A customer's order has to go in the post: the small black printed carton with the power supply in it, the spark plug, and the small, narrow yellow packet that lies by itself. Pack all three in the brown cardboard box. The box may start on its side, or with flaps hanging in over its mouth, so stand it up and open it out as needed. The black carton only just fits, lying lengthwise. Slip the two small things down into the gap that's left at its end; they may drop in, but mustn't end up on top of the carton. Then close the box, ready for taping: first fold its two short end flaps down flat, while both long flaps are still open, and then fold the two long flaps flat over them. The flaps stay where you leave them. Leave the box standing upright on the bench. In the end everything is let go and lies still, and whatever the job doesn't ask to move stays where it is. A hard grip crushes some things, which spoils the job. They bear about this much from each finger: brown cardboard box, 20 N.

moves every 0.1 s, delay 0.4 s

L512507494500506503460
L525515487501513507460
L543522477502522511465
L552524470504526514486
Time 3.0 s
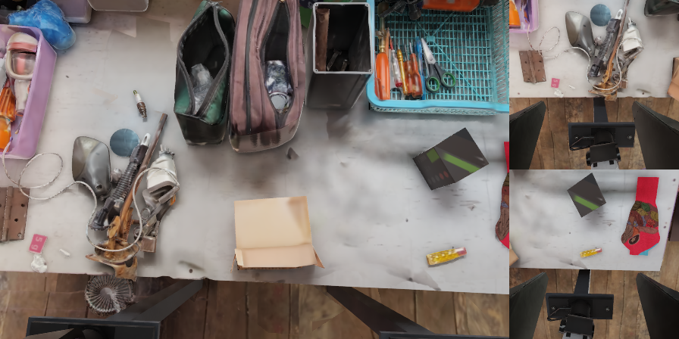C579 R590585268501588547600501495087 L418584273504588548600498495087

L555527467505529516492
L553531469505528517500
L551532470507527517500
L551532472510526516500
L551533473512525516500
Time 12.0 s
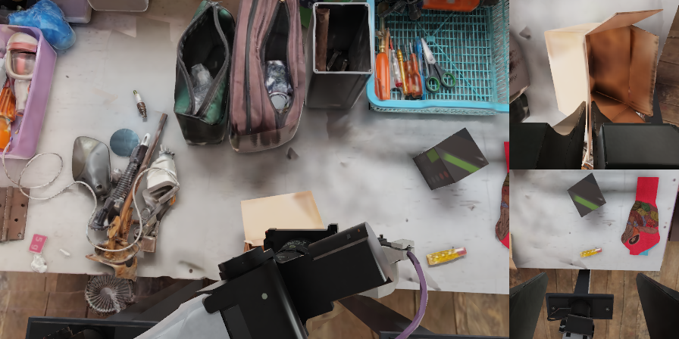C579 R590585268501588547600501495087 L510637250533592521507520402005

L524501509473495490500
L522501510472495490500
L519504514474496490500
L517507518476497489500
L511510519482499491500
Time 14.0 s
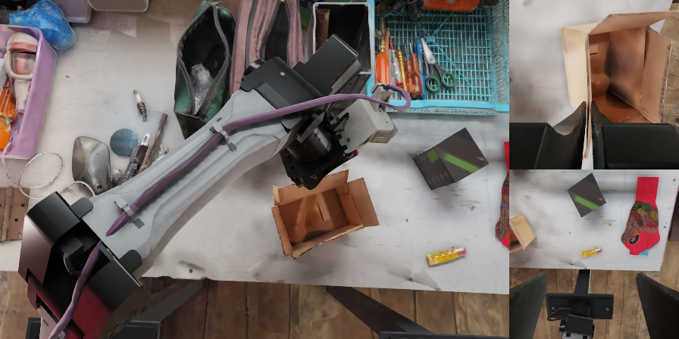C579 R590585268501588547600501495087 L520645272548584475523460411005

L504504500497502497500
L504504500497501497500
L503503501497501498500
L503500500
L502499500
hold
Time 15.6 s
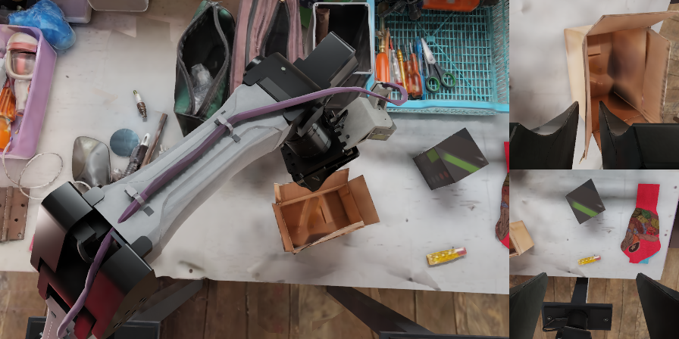C579 R591592270501585552600501497087 L521647272550582471520457412019

R492564497519481504500 L514476480522497503500
R491564497519480506500 L508507461529494511500
R490564497519480507500 L506521453534493515500
R489561498518480508500 L496532470537491516500
R487559497517480509500 L485540491539489516500
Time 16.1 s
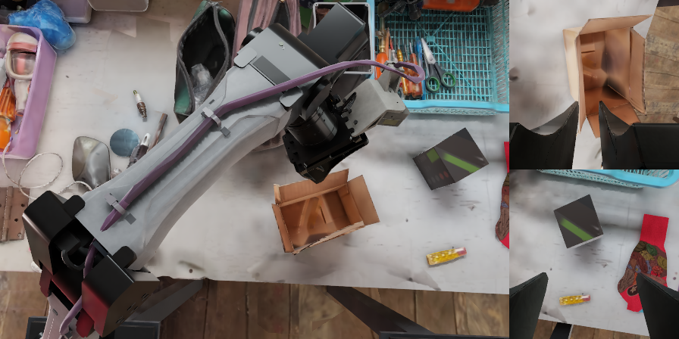C579 R594620270492569572599500511087 L521636274550583476521461410020

R486546496514482508500 L479536511531489514500
R485536495511484508500 L475527522524490511500
R487516497509489506500 L483506522518492506500
R489505497505493504500 L485498514514495506500
R492497498504495502500 L489494508510497504500
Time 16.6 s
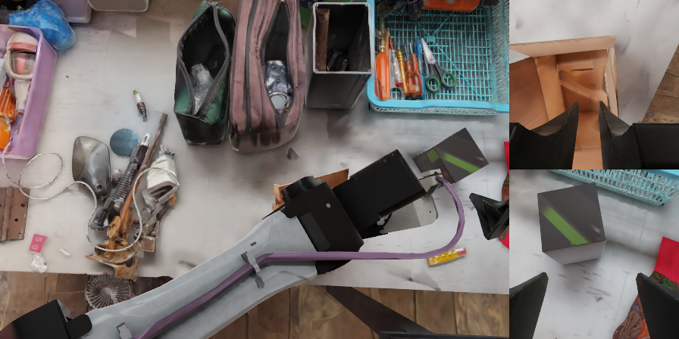C579 R596648271475548584596500529087 L528650258540591511521503402020

R496496499503497501500 L491495505507498503500
R497497499502498501500 L492495503505498502500
R498498499 L493496502505498501500
R499498499 L494496501504498501500
L494496501504499501500
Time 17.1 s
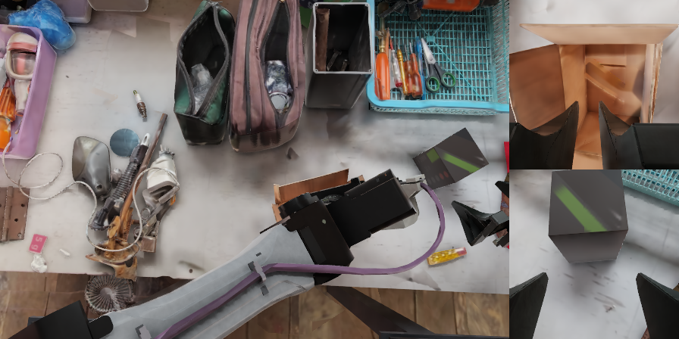C579 R593656270464540584592502538087 L524654264533590528526520406020

L496494500503499500500
L498493499
L501492499
L502494499
L502498499
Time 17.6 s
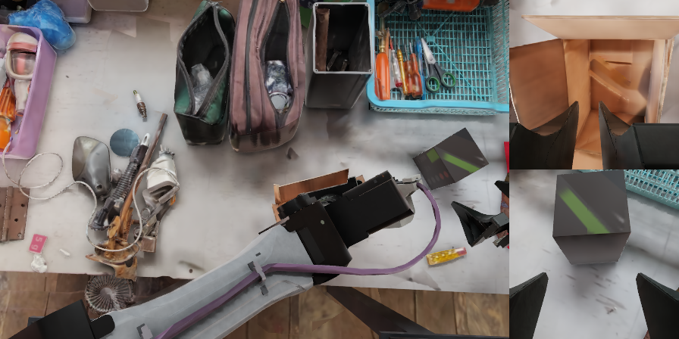C579 R592655270463538584592502540087 L522655265530590531527523406020

hold
hold
hold
hold
hold
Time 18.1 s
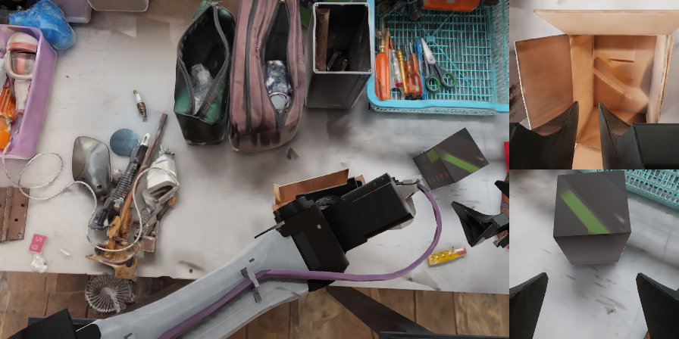C579 R592655270462538584592503540087 L522652265531589533528525407020

hold
R498507506503499501500 L502502495500500500540
R496515511506499502500 L503503492500500500540
R491524512505498507500 L503504489500500501530
R485527507501498511500 L502504490500499501509
R483521504498497511500 L500504493500498501505
R485513501497498510500 L498504496
R489506501498498506500 L497504499
R491504501498498505500 L497503499
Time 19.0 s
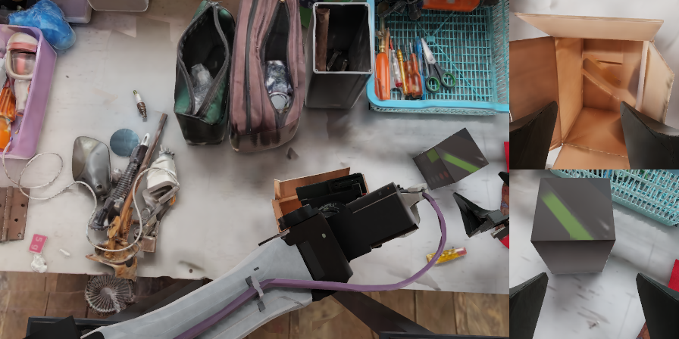C579 R595658274464530589592493539087 L524653262532589533526525407065

R491504501498498504500 L497503499
R492504501498498503500 L498503499
R492504501498498503500 L499502499
R493503505 L499502500
R494502509 L499502500
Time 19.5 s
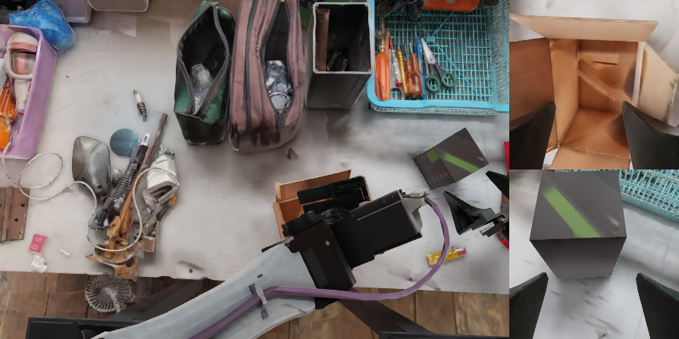C579 R592661275462528588592499540087 L524653261532589533527525407067

R496501511500500501500 L499502500
R501501510 L499502500
R504500511 L499502500
R504500512501503499500 L499502500
R504499514502503498500 L499502500
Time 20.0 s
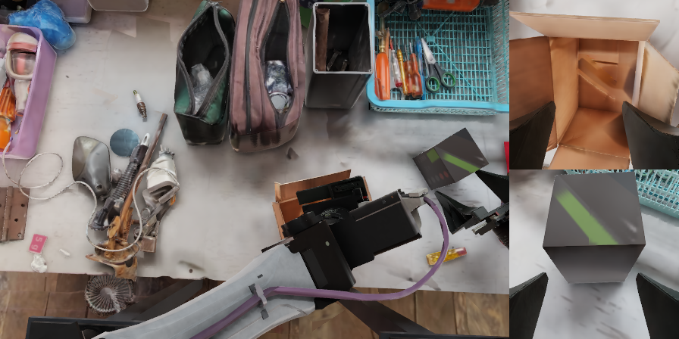C579 R588662276458528586590503543087 L524653261531589533528525407067

R503501513 L499502500
R505500511
R507500509
R507499508
R507499507
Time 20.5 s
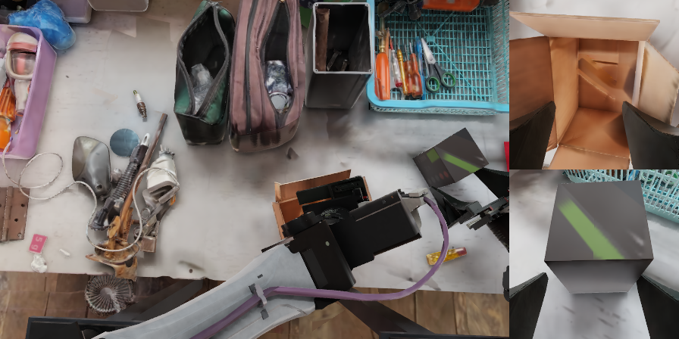C579 R586662278458527587590503543087 L524653261531589533528525407067

R507499507
R507498507
R505499506
R503499503
R502500502
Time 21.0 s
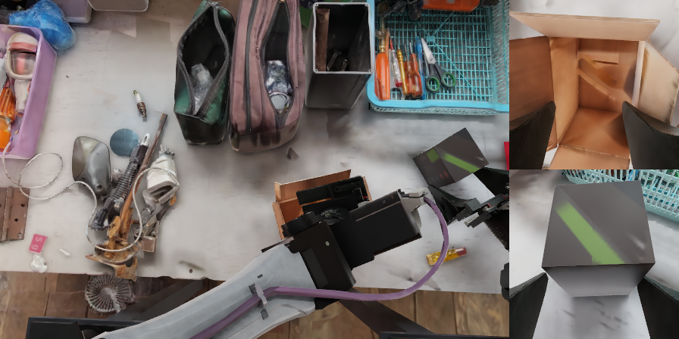C579 R586663279458527587591504542087 L524653261531589533528525407067

hold
hold
hold
hold
R499500500500499501460 L500501500500500500479
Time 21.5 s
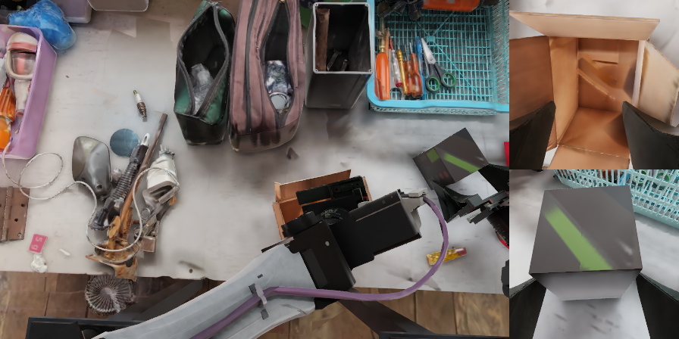C579 R588662281460527588591502541087 L524653261531589533528525407067

R499500500500499500460 L500501500500500500479
R500500500500500500460 L500501500500500500488
R500500500500500500460
R500500499500500500460
hold
L502481503497500498500
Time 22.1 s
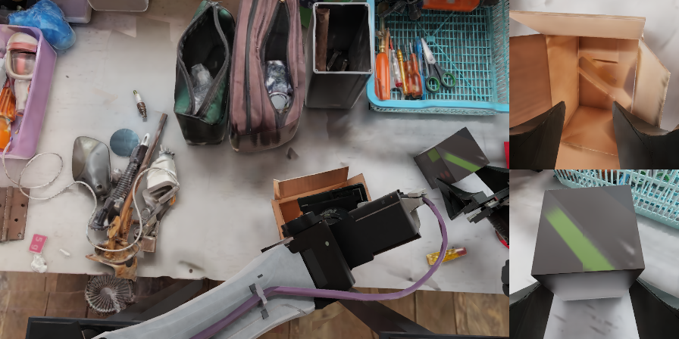C579 R588663281460527588591502541070 L523653261531589533528525407047

L504463506495499496500
L505438504492498492500
L506418506491496487500
L477431505494486488500
L454447505498477488500
R500488500498499498490 L433464504499470491500
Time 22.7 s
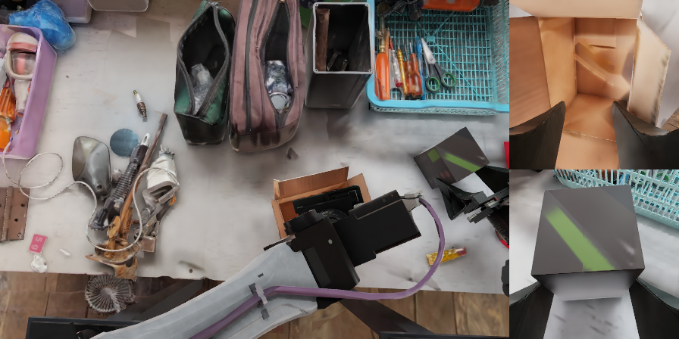C579 R588663281460527588591502541070 L520651259525592528526522406047

R500476501496499496490 L425476505498467495500
R500466502496500493490 L426481511498465495500
R500462505498499491490 L427482518500464495500
R501454510501496488490 L429484526501462494500
R500449513502494486490 L431487531502462495500
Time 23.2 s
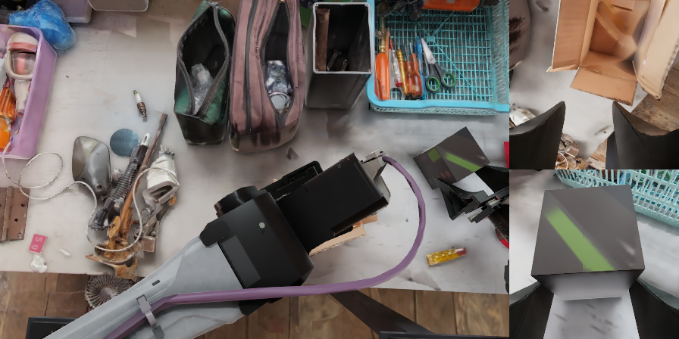C579 R588662280459530586591505541070 L503634260525593526548512413047

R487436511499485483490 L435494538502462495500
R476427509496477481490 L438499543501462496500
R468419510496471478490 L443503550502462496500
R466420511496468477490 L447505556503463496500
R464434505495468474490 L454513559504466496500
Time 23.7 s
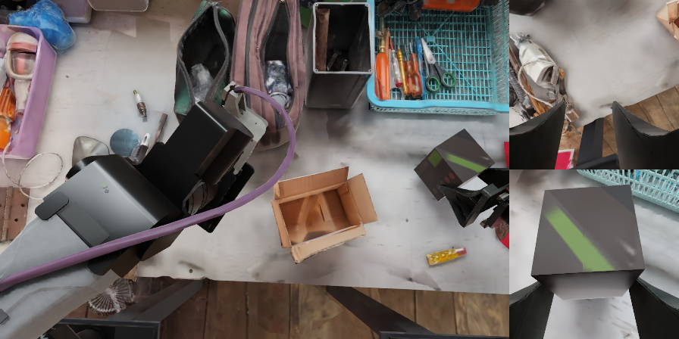C579 R584652276457549576590512542070 L473632268513594533584507446047

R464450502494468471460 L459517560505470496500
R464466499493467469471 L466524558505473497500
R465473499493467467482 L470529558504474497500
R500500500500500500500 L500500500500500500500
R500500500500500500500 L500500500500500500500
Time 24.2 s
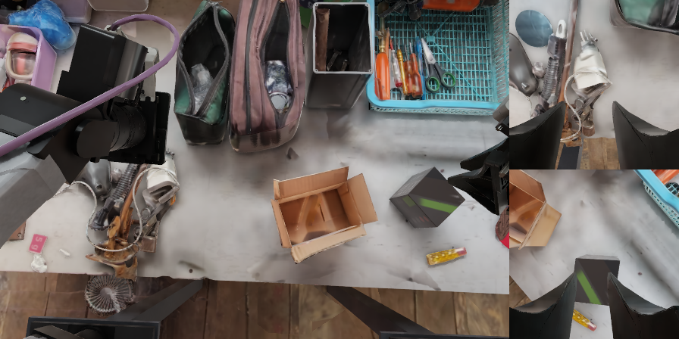C579 R565624273445572542567509574024 L449639288499594534600504493047

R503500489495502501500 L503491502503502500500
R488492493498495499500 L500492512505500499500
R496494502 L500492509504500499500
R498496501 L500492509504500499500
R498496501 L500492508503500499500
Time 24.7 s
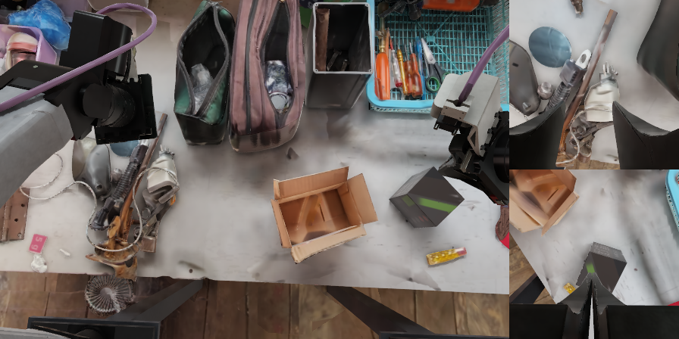C579 R557619271452585522550506587000 L443649295493595529599504511047

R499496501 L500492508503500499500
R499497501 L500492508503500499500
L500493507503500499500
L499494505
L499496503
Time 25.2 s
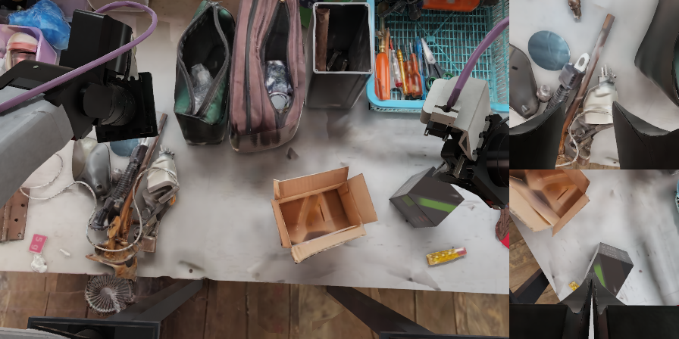C579 R555617271451585520547506588000 L443649296493595530599503511047

L500496502
L501497502
L501498501
hold
hold
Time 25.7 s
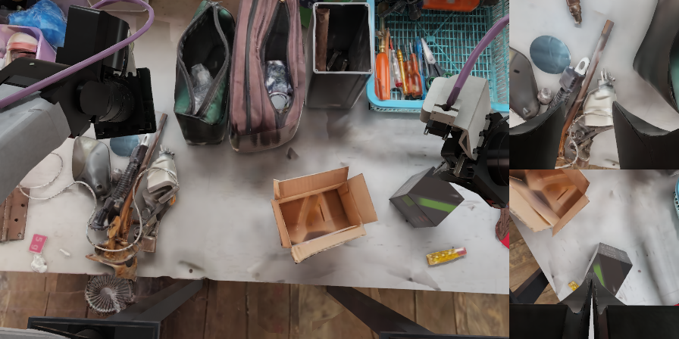C579 R555617271452585520547506588000 L443648298494595532599503511047

R508510495504506506540 L495502514502495500500
R517520491508511511540 L489506528503490499500
R527534481512517518540 L482510545504482499500
R532539478516520523540 L476517551502477499500
R530542475518520525540 L480527542501479499500
R526543474519519526522 L484534529500482500500
R517535477517514523505 L491528512498488501500
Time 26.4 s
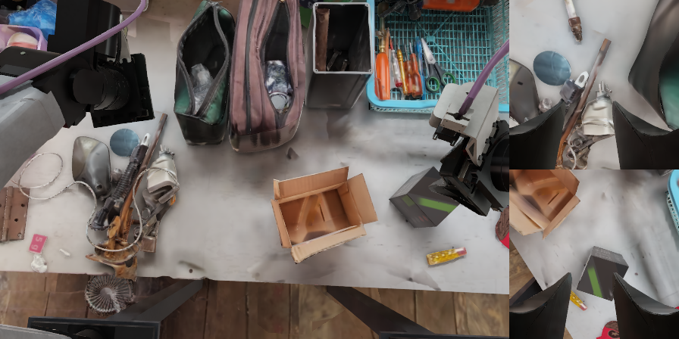C579 R559622271449581530553501585043 L441646305494593537599500515047

R509528479514510520500 L495520503497492501500
R499514486509504515500 L496510500499495501500
R493505489504501511500 L496508500499496501500
R492500493503499507500 L496509498498496502500
R495501494502500505500 L496509497498496502500
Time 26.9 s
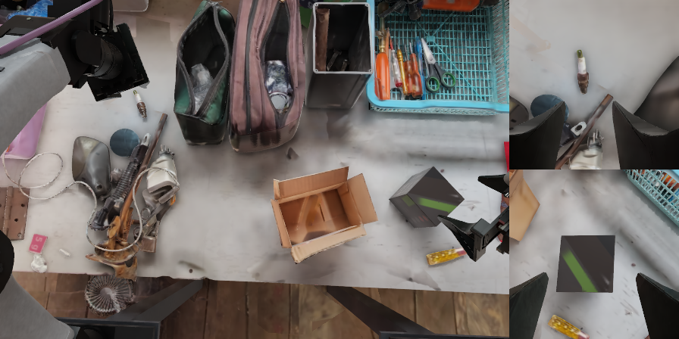C579 R576639265448554566576495564087 L436654320489592538594497534047

R497502494501501504500 L497509497498497502500
R497503495501501503500 L498508497
R498502496 L499506497
R499501497 L500503498
L500502498
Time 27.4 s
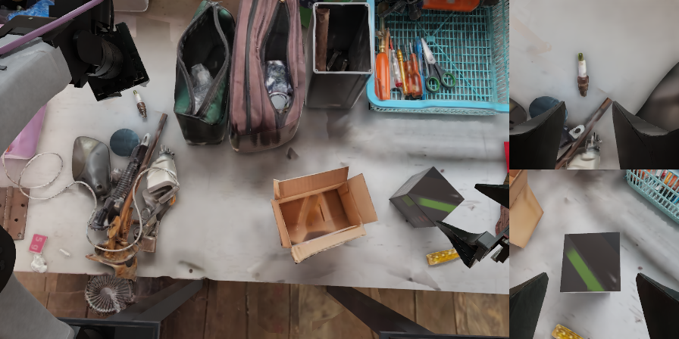C579 R575641263444546570578499563087 L435654320487592538593498536047

L501502498
L501502498
L501502498
L501502498
L501501498
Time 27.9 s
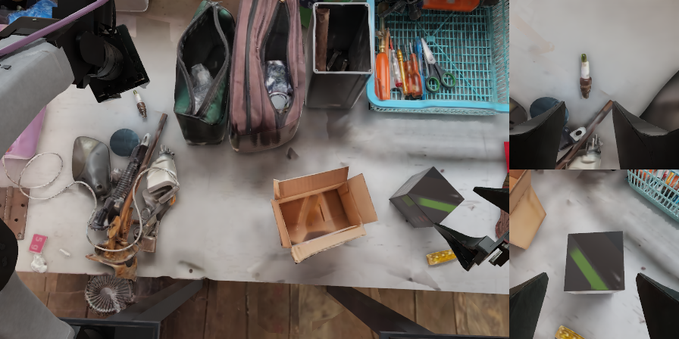C579 R575641262444543570578500562087 L435656320486592537593499538047

L501501498
L501501498
L501501498
L500501498
R499507503 L500501498
R498514506500501502500 L500501498
R497519507499501503500
R494523505497501505500
R494515503497500504500
R494509500496500503500
R495504501
R496503501
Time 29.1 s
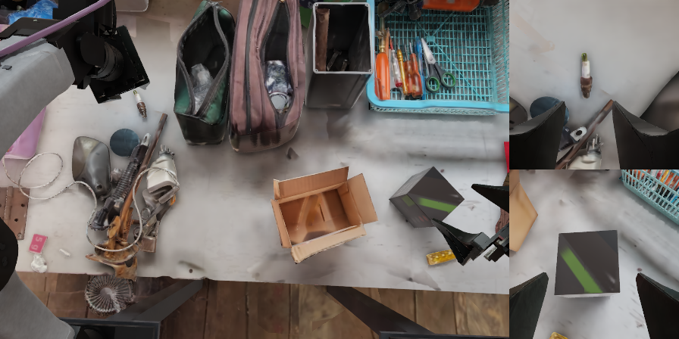C579 R576645264445541573579498561087 L435656320486592537593499538047

R497503501
R498503502
R497512503500499500500
R496520504
R494525502499500502500
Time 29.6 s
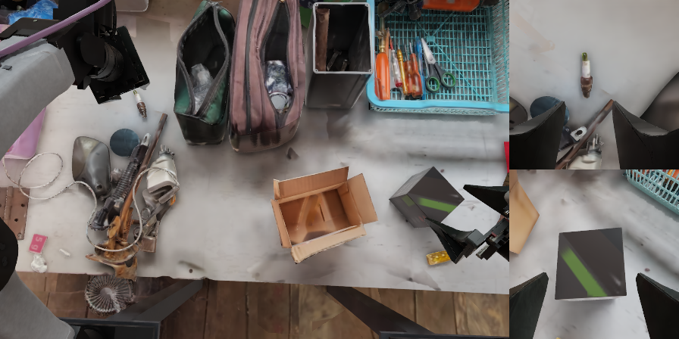C579 R575647265444541572580502560087 L435656320486592537593499538047

R494524500498500503500
R495520500498501503500
R496515500498501502500
R496511500
R498510500
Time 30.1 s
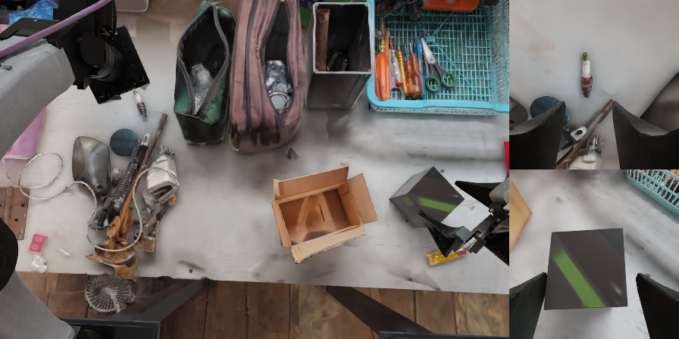C579 R574653267444539573579499561087 L435656320486592537593499538047

R498510500
R498510500499500501500
R498510501
R498509500
R498506499
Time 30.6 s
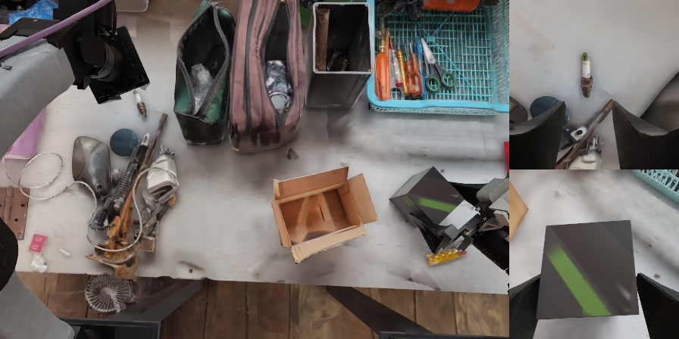C579 R572658267444539573580501561087 L435656320486592537593499538047

R499503500
hold
hold
hold
hold
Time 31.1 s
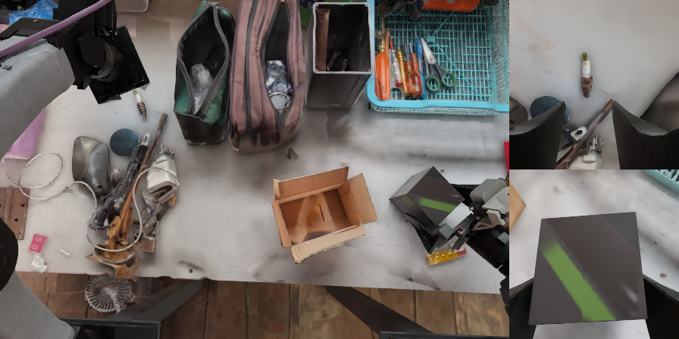C579 R572661267444539573580502560087 L435656320486592537593499538047

R500500501501500500460
R500500501501500500460
R499501499500500501460
R500501499499500500460
R500501499499500500460
R500500499500500500460
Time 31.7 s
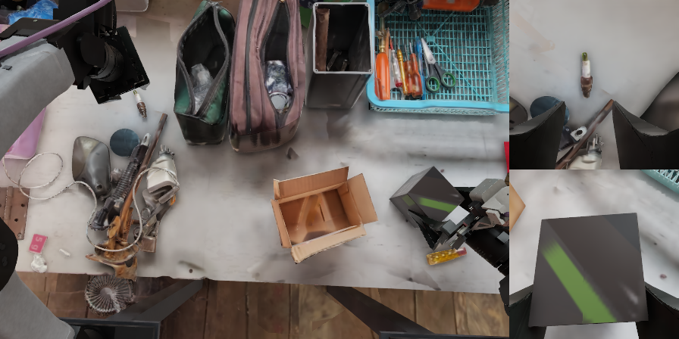C579 R572662268444538573580502561069 L435656320486592537593499538047

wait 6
R501496499494499495490
R502492500488499490490
R506489502487498485490
R512490507489498481490
R518492510490498479490
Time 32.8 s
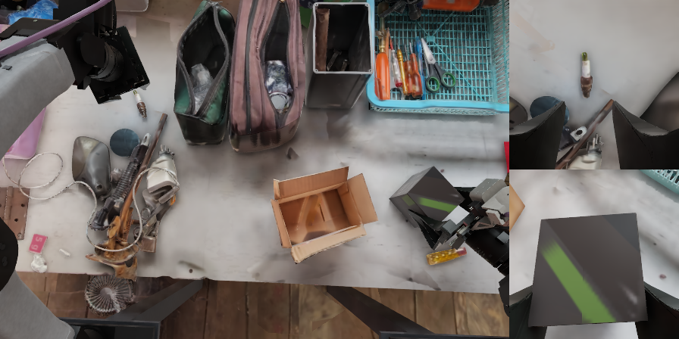C579 R572661268443539572579502561068 L435656320486592537593499538047

R521492511490497477490
R525493512490497476490
R527494513491497475490
R528496513491496475490
R529497513491495475490
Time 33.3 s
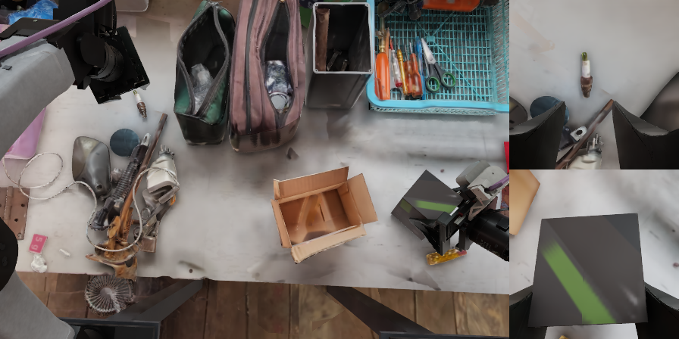C579 R571659264445563555575509565068 L435656320486592537593499538047

R529497513491495475490
R530498512490494475490
R529499512490495474490
R529499512491495474490
R529500510491495473490
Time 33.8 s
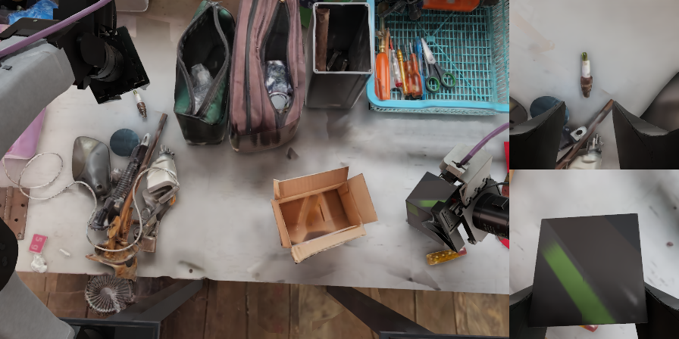C579 R575658263458584535571506570068 L435656320486592537593499538047

R530501509490496473490
R529502509490496473490
R528503508490496473490
R527504507490497472490
R526504507489499472490
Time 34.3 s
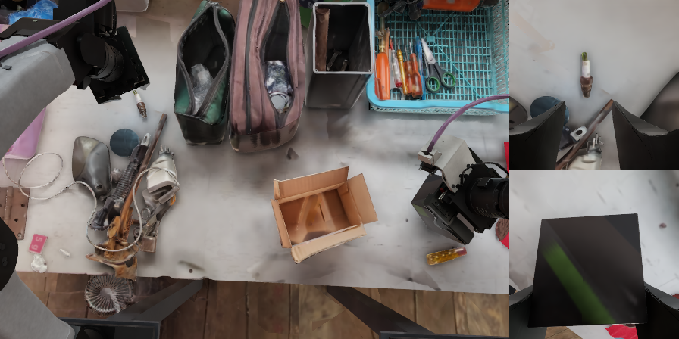C579 R580659263478596516565502576068 L435656320486592537593499538047

R525505506490501472490
R523506506491502473490
R520504505494502478490
R517504506495502481490
R514504506496503483490
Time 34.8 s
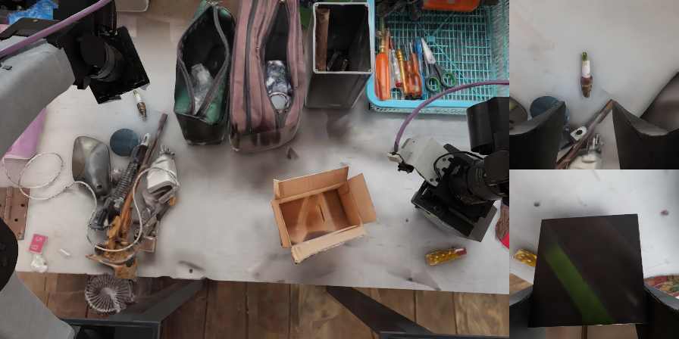C579 R585662263504600498558500581068 L435656320486592537593499538047

R511506507496503483490
R508504507498502487490
R507502507500502491490
R506499508502502494490
R505499508502501496490
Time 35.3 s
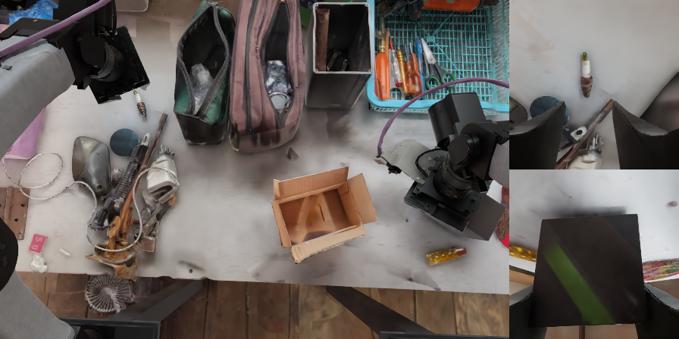C579 R589664263526595486557497582068 L435656319486592537593499538047

R504499509502501497490
R504498509502501497490
R504498508503501497490
R503498507503500498490
R502498506
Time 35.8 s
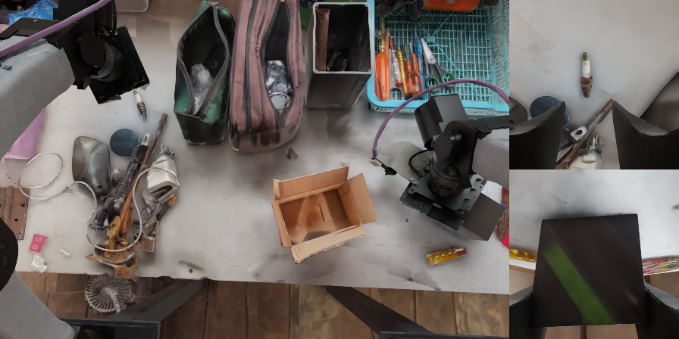C579 R589666262533593482557495582068 L435656319486592537593499538047

R501499506
R501499504
R501499502
hold
hold
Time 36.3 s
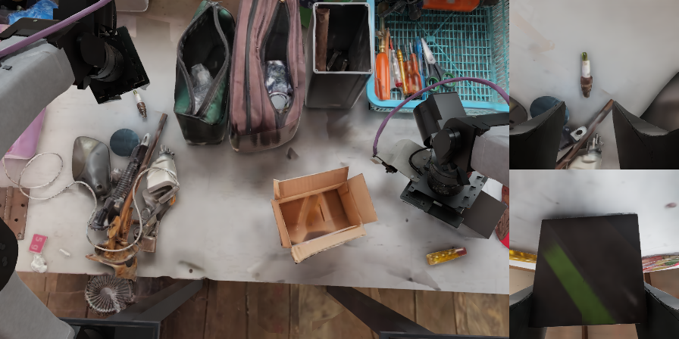C579 R590665264535592483558493581068 L435656319486592537593499538047

hold
R500500500500500500520
R500500500500500500520
R499500500500500500517
R498501499
R498501499
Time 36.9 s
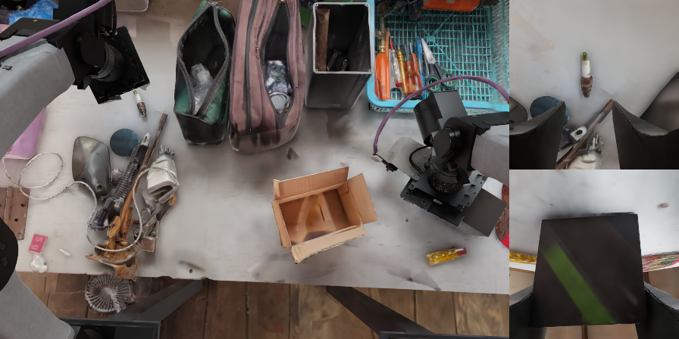C579 R590665264535592484558492581069 L435656319486592537593499538047

R498501499
R498501499
R499500496505500510500
R500498493511500518500
R500494490514498524500
R498492491515496526500
R493496494514494527500
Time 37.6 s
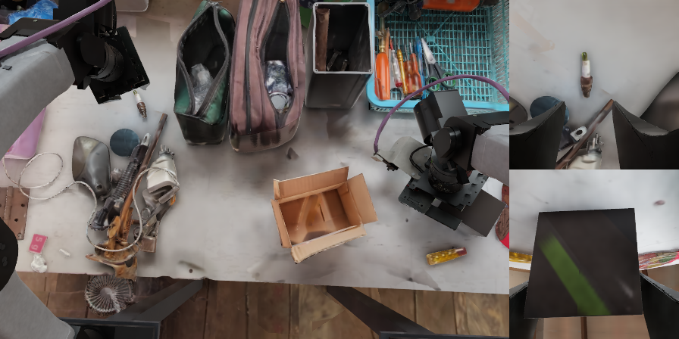C579 R591665265536592485558491581087 L435656319486592537593499538047

R490499494513492527500
R488499496514492527500
R487497497515492528500
R486496498516492528500
R485495499517491528500
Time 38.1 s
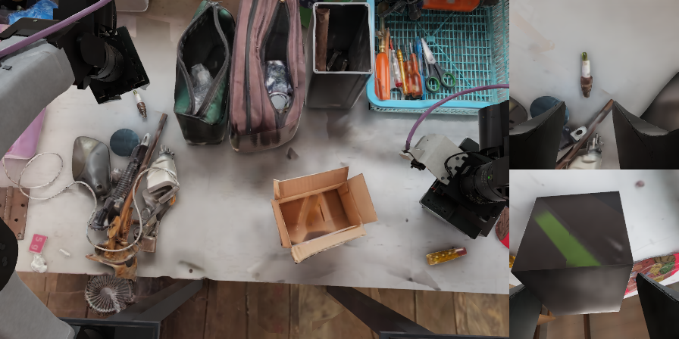C579 R593662265510599506562489578087 L435656319486592537593499538047

R485494499518491528500
R485493499520492529500
R485495500515492522500
R484495500511493514500
R484497500507494508500
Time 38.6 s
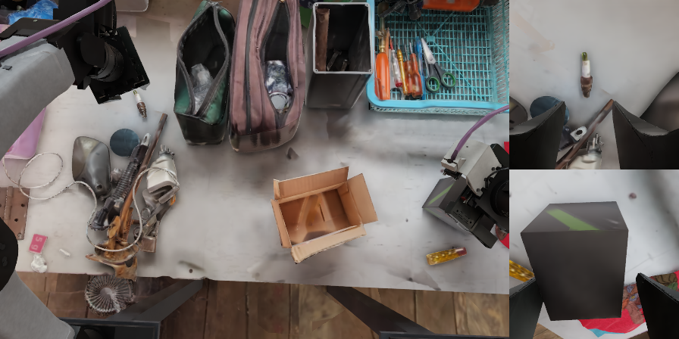C579 R593661265479594525562493578087 L435656319486592537593499538047

R488499497504497506500
R492500496502498504500
R493500496502498503500
R495500497
R497500498
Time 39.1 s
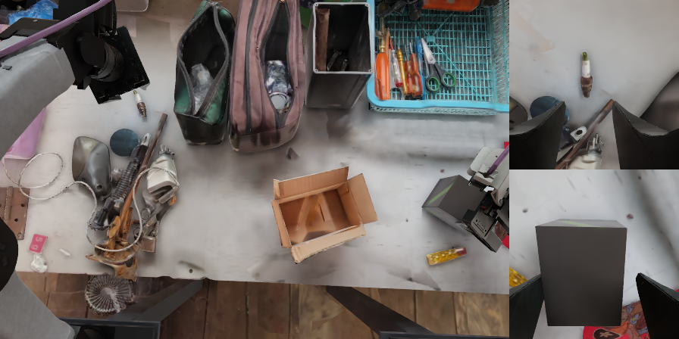C579 R591659265460584536559494580087 L435656319486592537593499538047

hold
hold
hold
hold
R501500499500501500460
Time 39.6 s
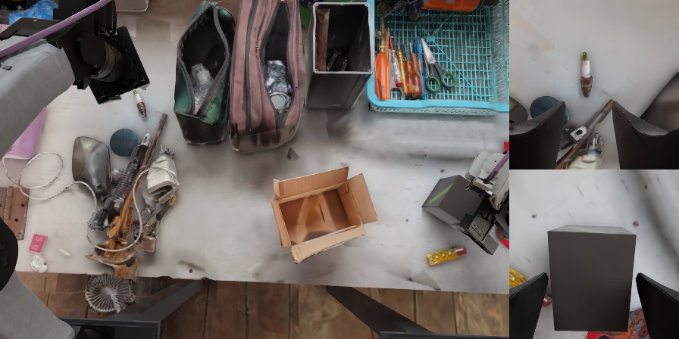C579 R589659265456582537558494581087 L435656319486592537593499538047

R501500500500501500460
R500500499499501500460
R500500499499500500460
R500500500499500500460
hold
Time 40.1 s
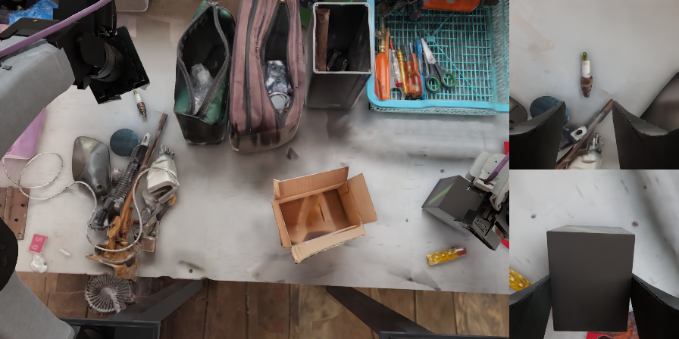C579 R589659265456582537558494581070 L435656319486592537593499538047

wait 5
R502482503501500499490
R504465505502500499490
R498451507504498498490
R494442513508495497490
R479434513508490498490
R464431510507485500490
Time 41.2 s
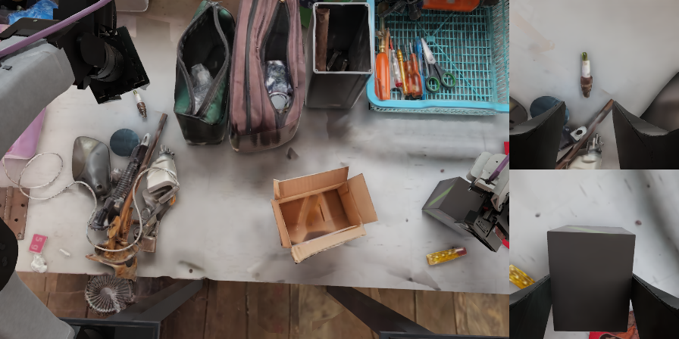C579 R588658263455583534558498581070 L435656319486592537593499538047

R454429509506482501490
R450429509506482502490
R440444507504478503490
R431458506503474504490
R423475502501471505490
